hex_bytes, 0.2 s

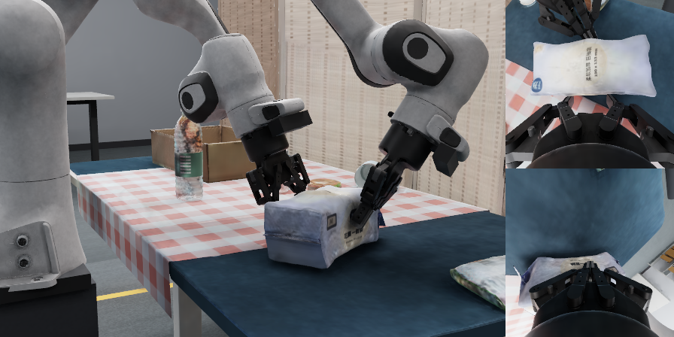R 175 247 894, -54 83 -16, -37 -40 -84, 1. L 71 261 973, 37 91 -19, -59 7 -80, 69. Camera 319, 0 19 98, 100 0 0

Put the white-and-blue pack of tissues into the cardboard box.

7CC83F77D800800800FFA8457F57788008008002F6
